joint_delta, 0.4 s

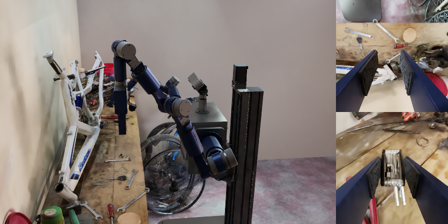R joints -101 -9 140 -110 70 100 55, 533 -671 71, 56 -47 -68, -65 -76 0, 33. L joints -67 84 125 -13 -15 -143 23, 439 391 329, 0 0 -100, 0 100 0, 33. Torso joints 385. Base. Head 0 42. Camera 403 1658 855, -10 -93 -34, -99 11 0

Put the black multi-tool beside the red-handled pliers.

R508546493518469536475467 L500500500500500500500499 B500500500 E500500
